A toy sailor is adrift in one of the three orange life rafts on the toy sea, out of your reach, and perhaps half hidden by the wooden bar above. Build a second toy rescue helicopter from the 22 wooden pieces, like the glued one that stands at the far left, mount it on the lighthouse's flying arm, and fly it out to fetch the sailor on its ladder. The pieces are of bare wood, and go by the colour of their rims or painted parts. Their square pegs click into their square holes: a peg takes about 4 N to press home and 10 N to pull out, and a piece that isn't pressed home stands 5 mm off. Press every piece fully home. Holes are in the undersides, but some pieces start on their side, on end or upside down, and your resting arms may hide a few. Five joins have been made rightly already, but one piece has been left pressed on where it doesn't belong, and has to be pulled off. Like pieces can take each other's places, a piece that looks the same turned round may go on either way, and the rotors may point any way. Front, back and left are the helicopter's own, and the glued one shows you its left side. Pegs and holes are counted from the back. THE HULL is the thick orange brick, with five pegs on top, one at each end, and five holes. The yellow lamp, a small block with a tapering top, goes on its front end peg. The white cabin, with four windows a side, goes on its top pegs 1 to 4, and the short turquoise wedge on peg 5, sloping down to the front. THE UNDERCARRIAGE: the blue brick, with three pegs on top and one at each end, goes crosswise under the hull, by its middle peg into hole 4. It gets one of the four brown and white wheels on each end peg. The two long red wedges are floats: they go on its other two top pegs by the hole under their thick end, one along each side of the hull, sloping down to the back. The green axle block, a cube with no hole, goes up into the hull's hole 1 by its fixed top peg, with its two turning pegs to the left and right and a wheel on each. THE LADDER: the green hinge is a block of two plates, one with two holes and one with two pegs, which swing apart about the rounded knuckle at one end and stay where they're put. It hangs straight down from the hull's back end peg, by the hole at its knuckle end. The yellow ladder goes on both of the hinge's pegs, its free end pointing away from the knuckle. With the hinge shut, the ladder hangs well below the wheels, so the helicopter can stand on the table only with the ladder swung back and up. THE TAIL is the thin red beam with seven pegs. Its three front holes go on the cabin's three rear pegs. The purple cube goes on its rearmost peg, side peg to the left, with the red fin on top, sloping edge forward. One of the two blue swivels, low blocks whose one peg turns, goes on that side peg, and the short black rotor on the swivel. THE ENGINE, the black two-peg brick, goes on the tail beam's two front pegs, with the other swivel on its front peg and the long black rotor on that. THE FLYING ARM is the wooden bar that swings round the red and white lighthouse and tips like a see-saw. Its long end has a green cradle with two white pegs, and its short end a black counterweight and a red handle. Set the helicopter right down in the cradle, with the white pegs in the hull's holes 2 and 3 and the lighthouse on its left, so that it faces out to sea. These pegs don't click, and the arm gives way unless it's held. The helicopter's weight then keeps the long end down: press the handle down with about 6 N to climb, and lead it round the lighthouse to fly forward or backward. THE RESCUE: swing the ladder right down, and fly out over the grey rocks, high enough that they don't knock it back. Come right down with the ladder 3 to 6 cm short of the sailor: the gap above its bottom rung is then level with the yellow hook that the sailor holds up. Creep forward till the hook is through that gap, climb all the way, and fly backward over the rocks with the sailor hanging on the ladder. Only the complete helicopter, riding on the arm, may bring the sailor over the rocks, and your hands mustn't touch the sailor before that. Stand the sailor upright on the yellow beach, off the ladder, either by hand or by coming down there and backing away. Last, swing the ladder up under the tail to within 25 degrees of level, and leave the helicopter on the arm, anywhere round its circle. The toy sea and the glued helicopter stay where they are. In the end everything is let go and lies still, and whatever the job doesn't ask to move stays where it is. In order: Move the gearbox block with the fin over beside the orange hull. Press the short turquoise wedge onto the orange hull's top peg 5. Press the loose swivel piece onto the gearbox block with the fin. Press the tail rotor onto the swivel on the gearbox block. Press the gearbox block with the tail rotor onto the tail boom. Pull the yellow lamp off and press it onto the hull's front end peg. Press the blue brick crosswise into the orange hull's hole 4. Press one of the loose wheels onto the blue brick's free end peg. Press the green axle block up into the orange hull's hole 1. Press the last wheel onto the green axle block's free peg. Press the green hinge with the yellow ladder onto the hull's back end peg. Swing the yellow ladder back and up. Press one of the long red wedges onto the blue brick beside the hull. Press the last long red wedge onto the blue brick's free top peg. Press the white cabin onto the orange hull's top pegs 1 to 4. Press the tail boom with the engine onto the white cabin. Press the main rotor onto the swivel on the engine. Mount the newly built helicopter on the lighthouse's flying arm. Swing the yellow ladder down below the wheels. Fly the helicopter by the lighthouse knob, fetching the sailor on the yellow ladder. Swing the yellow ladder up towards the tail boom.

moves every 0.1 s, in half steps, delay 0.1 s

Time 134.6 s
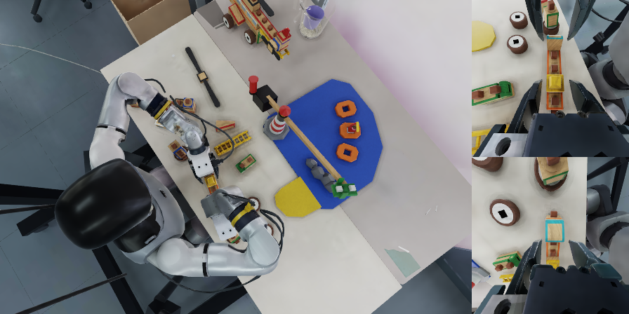C579 R488713251496600499407496464043e516649228 L481713269526569432407500464043e436658323

R502542504 L508530485
R502528504 L504522491
R501524502 L502514499
R499524503 L499510503
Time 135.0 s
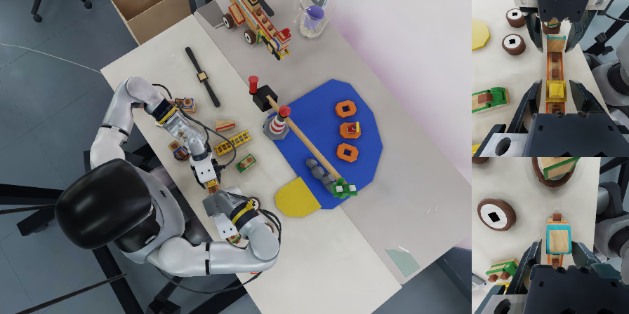C579 R488719252498600499407498465043e516654229 L482716267526569432407499464043e439661322

R498526501 L498508501
R498520501 L498508501
R498518501 L496506502
R496518502 L498504501
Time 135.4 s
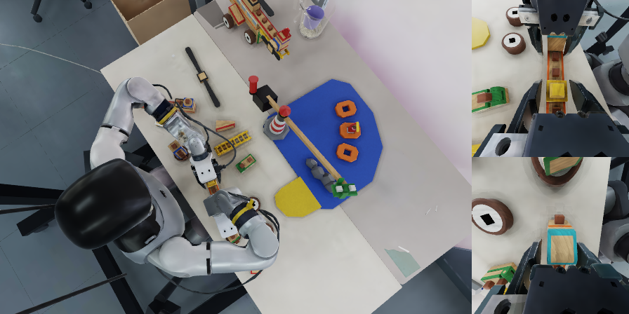C579 R489723252498600500407498465043e516657229 L482716267526569432407499464043e439661322

R496518500
R496518500
R496512500
R496506500
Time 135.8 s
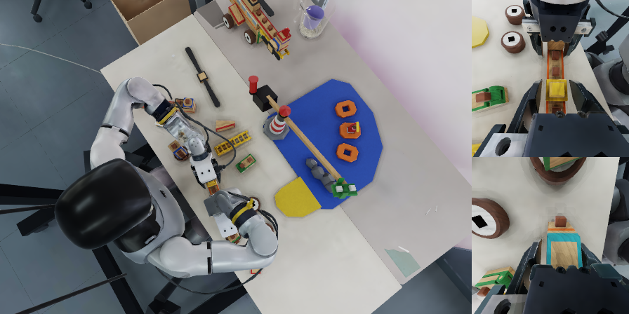C579 R489725252498600500407498465043e516659229 L482716267526569433407499464043e439661322

R496502500
R496500500
R496500500
R495500498
R496500500
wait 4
R500500500500500500460 L500500500500500500460
R500500500500500500460 L500500500500500500460
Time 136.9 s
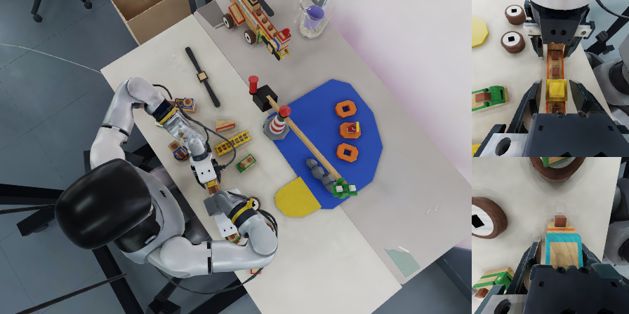C579 R488726252497600499407497464032e515660230 L482716267527569433407500463031e439661322

R502500499499500498469 L498500501498500501470
R502500499500500500469 L498500501498500501470
R503500501500500500469 L498500501498500501470
hold
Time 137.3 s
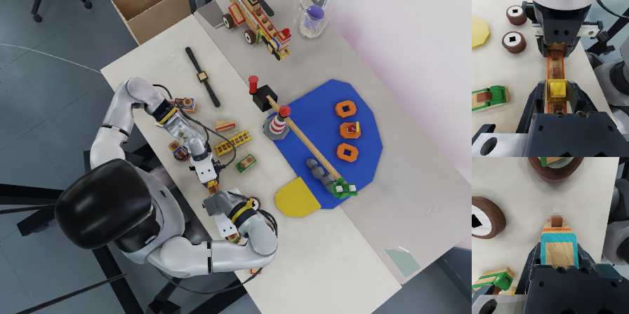C579 R488726252497600499407497464032e515660230 L482716267526569433407500463031e439661322

hold
hold
hold
R500506496497502499490 L501494497499502498490
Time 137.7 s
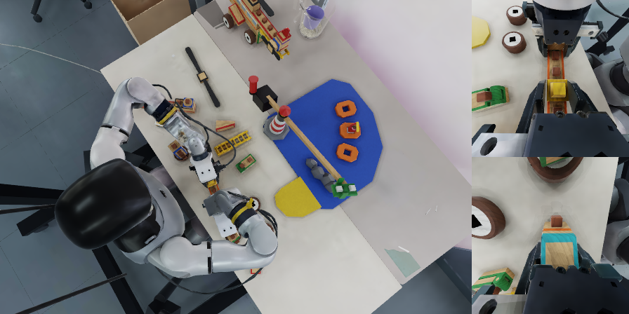C579 R488726252497600499407497464032e515660230 L482716267526569432407500463031e438661322

R500512491 L504490495
R498516488496500500490 L506486495497502495490
R497516486 L508480494496502493490
R499516485494502501490 L511476492495504491490
R499516485494502501490 L511474490495504491490
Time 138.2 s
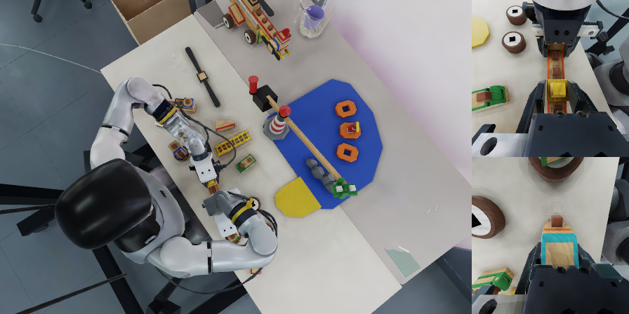C579 R488726252497600500407497463032e515660230 L482716267526569433407500463031e438661322

R499516485494502501490 L511476492498504488490
R497516486494502501490 L511476490499502485490
R497514486494502501490 L511476490500504491490
R497514486494502501490 L511478490499504503490
